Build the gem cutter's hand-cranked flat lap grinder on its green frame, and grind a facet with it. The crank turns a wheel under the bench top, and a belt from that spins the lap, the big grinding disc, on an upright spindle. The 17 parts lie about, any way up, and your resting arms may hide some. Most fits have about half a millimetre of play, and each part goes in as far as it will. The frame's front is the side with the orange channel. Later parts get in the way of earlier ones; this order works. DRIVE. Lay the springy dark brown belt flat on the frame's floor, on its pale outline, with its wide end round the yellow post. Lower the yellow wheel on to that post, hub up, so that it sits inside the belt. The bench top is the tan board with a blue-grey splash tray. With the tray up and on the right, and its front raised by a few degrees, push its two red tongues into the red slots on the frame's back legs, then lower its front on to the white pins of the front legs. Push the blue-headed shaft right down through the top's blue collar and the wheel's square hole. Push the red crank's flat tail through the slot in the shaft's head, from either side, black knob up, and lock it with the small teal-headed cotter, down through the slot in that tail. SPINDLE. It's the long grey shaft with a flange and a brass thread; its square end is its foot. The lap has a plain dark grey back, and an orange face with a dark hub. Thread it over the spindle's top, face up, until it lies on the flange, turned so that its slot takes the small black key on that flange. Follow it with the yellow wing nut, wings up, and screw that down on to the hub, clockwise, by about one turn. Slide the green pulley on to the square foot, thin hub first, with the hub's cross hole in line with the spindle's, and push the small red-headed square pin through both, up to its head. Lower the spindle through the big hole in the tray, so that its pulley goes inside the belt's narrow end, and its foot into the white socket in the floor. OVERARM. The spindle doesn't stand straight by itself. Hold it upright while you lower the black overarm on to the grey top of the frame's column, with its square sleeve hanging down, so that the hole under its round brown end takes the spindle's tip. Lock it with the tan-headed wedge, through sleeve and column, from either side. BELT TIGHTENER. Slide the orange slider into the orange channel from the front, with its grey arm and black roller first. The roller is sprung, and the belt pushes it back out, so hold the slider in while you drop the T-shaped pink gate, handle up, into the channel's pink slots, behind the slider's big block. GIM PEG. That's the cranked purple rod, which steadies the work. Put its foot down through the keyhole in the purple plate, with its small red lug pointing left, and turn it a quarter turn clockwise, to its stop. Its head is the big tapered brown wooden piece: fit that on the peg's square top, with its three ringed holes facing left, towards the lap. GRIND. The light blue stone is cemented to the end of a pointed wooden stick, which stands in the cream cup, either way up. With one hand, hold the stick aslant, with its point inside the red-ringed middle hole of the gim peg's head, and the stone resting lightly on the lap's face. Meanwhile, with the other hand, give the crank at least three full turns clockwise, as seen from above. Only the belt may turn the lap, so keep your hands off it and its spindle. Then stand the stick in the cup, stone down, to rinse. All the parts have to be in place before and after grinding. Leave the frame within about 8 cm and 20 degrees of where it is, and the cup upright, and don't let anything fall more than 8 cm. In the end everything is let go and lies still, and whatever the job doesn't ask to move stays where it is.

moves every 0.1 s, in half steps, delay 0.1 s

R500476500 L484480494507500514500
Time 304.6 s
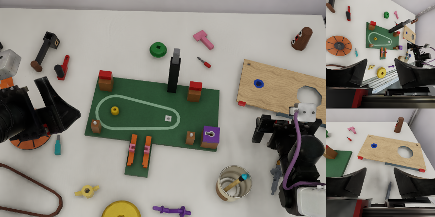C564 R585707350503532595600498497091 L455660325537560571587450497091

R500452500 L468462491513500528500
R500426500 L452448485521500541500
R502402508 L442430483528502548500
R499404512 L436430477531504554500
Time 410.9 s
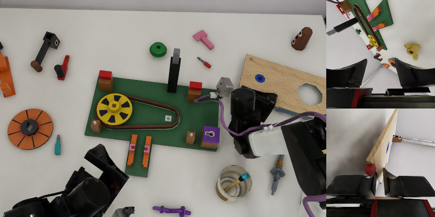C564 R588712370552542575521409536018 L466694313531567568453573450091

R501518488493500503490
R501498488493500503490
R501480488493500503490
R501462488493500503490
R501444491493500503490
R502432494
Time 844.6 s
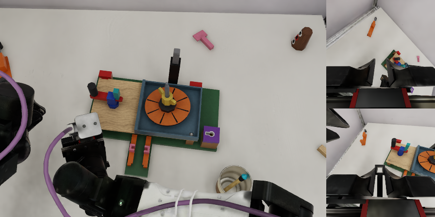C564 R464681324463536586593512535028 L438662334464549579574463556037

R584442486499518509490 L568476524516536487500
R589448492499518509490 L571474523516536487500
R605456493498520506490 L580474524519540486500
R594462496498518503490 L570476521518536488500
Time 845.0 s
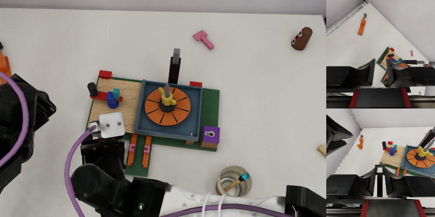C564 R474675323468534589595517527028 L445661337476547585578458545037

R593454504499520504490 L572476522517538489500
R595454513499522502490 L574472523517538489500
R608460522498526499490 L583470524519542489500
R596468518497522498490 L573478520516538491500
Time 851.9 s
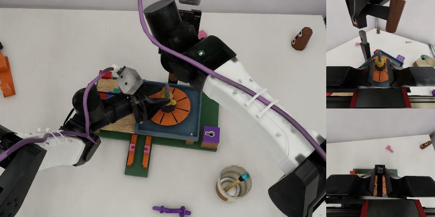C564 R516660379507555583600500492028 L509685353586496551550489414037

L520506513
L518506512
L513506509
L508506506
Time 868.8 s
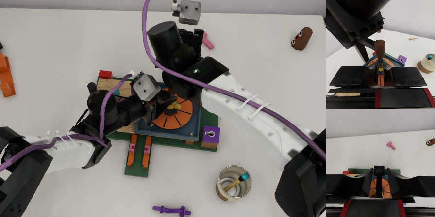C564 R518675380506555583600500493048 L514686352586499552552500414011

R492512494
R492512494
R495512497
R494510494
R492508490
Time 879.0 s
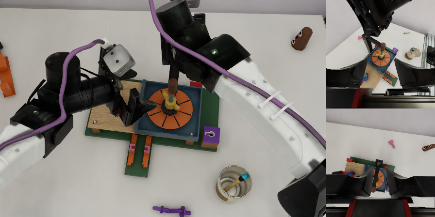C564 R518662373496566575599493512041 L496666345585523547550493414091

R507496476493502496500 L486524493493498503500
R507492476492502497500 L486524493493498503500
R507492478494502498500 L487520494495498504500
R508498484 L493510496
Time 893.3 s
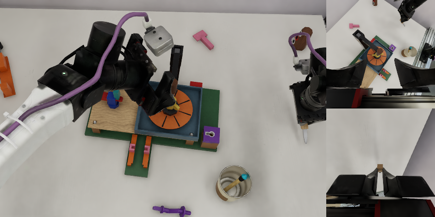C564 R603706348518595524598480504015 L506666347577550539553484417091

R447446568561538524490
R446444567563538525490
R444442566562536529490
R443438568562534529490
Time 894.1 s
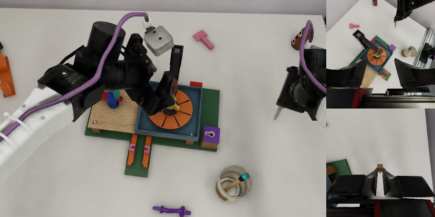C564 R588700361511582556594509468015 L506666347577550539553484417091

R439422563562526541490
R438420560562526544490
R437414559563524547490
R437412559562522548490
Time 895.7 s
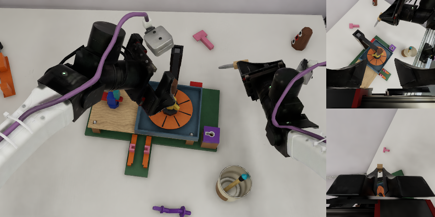C564 R557684377488530595540588477015 L506666347577550539553484417091

R434442487547496563490
R436440484548496561490
R449438483543496551490
R457432488537500539490
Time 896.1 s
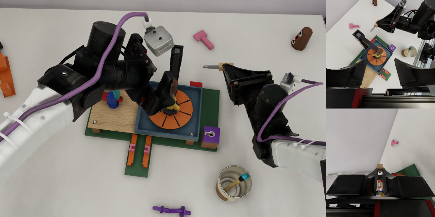C564 R547686376480517597519597487015 L506666347577550539553484417091

R468428493532502528490
R470432494529504522490
R472444496525504517490
R478452497522504514490
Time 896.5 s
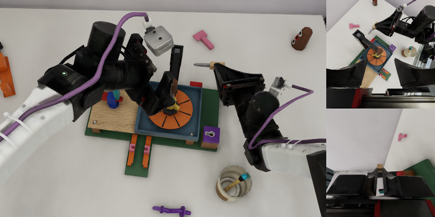C564 R542683375478508597509599494015 L506666347577550539553484417091

R479452498520504513490
R481448499520504513490
R478448500520504513490
R480446501520502513490
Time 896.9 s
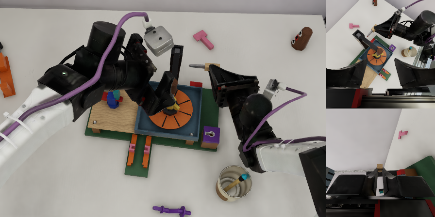C564 R538685375478508597508599494015 L506666347577550539553484417091

R486444503520504513490
R492440504521504512490
R495438504521504512490
R495438504521502512490
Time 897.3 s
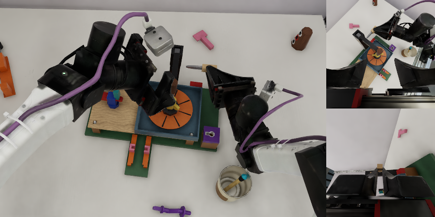C564 R537685375479508597507599493015 L506666347577550539553484417091

R493440503521502512490
R494444501519502511490
R496454499516500508490
R500466500511500505490
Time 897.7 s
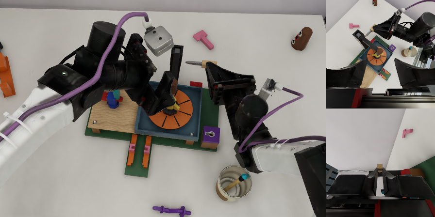C564 R536681375479502598504600499015 L506666347577550539553484417091

R503478499507500504490
R503486499
R503492499
R503496499
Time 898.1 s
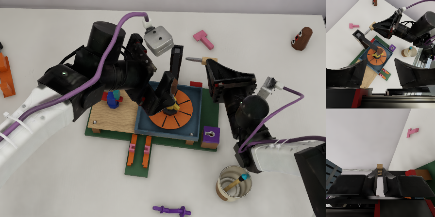C564 R536678375479498598502600502015 L506666347577550539553484417091

R503496499
hold
hold
hold
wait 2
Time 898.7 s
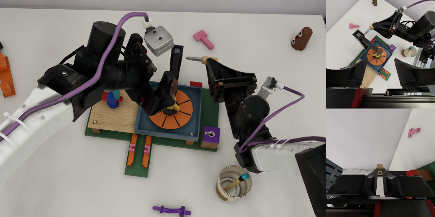C564 R536677375479498598502600503015 L506666347577550539553484417091

R498506499
R498506499
R498506499
R500506500
R500506500
R500506500
R500506500
R500506500
hold
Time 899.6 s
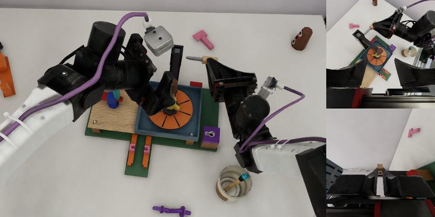C564 R536677375479498598502600503015 L506666347577550539553484417091

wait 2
R493502500
R488502499500498500490
R487502501
R487502501
R488502499
R490502501
R492502502
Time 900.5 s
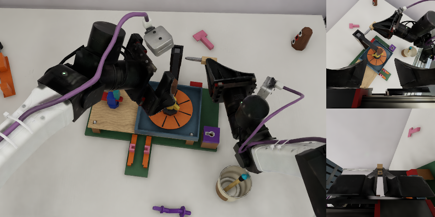C564 R536677375479498598502600502015 L506666347577550539553484417091

R493502503
R493502503
R496504502
R499506502
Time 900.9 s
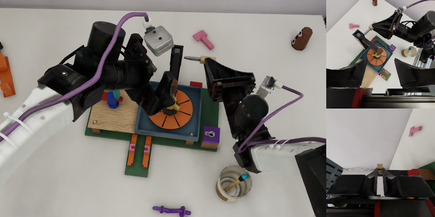C564 R535677375478497598502600503015 L506666347577550539553484417091

R499508502
R502508501
R502506501
hold
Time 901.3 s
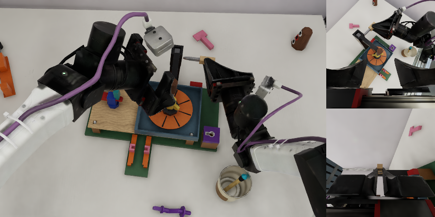C564 R535677375478498598502600502015 L506666347577550539553484417091

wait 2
R497500501
R492502502498498499490
R489502502
R486500503
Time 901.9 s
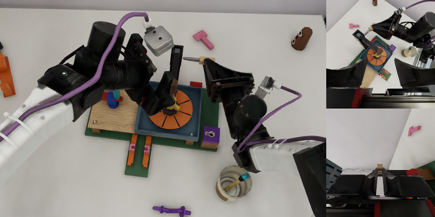C564 R534678376478498598502600503015 L506666347577550539553484417091

R490502501
R493508500
R496506499
R496506499
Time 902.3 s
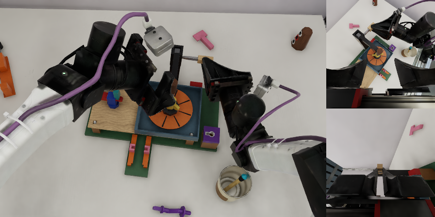C564 R533677376478498598502600503015 L506666347577550539553484417091

R496506499
R496506499
R497506501
R497506501
R500504500
hold
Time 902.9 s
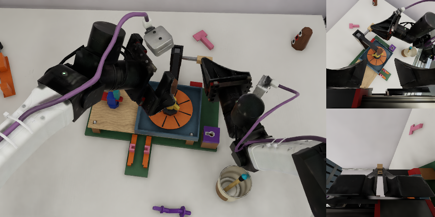C564 R533678376478499598502600502015 L506666347577550539553484417091

hold
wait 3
R496498499
R490498501501500503490
R486498500
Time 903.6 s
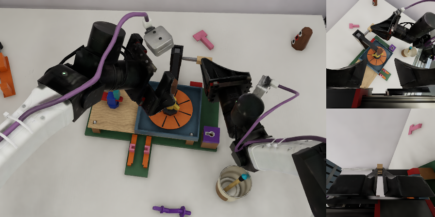C564 R533678376478499597502600501015 L506666347577550539553484417091

R482498502
R482500502
R482500502
R482502502
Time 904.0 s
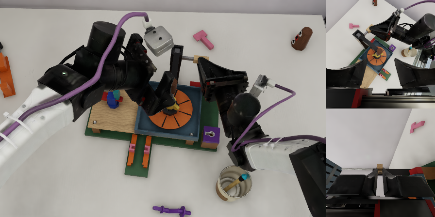C564 R530678376478499598502600502015 L506666347577550539553484417091

R483502501
R480500501
R480500501
R482500502
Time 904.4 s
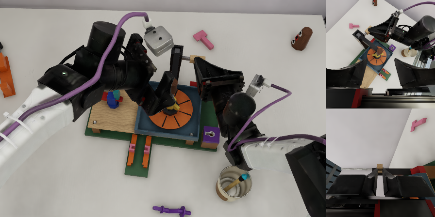C564 R528678376478499598502600502015 L506666347577550539553484417091

R482500502
R480500501
R482500502
R480500501
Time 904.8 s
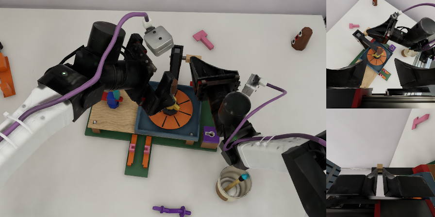C564 R525678376478499598502600502015 L506666347577550539553484417091

R480500501
R482500502
R487500501
R492500502
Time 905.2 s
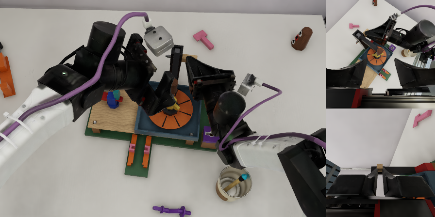C564 R524678377479499598502600502015 L506666347577550539553484417091

R493500500
R492500502
R492500502
R492500502
R492500502
R500500500500500500490
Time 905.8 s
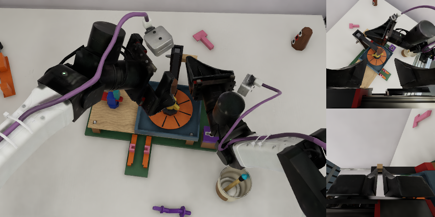C564 R524678377479499598502600502015 L506666347577550539553484417091

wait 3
R500500500500500500524
R500500500500500500524
R500500500500500500522
hold
R503504499
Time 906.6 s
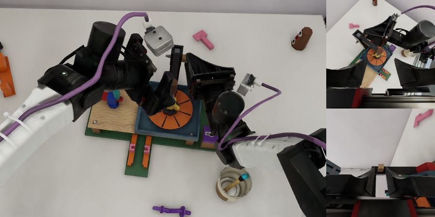C564 R523677377479498598502600502036 L506666347577550539553484417091

R501504498
R501504498
R502504497
R503504492
R503504492
R502504494
R502504494
R502504494
R502504494
R502504494
R503502495
R502498497
R503494499
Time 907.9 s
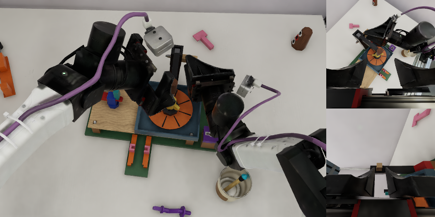C564 R523679376479500598502600501036 L506666347577550539553484417091

R503492499
R503492499
R503494499
R503492499
R502492501
R502492501
R502492501
R502492501
R502492501
R502492501
R502492501
R500494500
hold
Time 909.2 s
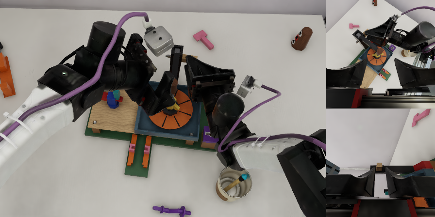C564 R523678376479499598502600501036 L506666347577550539553484417091

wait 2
R503500485 L478502522502498508500
R504500472 L457504543503496514500
R507500457 L438506564504494522500
R504496465 L446510560504494519500
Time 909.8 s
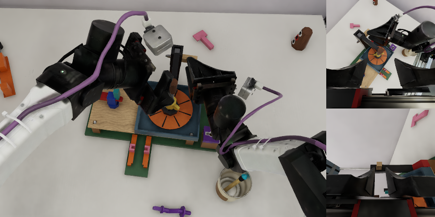C564 R524679373478500598503600501036 L503665350576551541554487417091

R495484475500496493540 L439526555501496524500
R491476484498494484540 L433540547497498529500
R488476485494490477540 L422538556499496533500
R486490488491492477518 L435532548499496526500
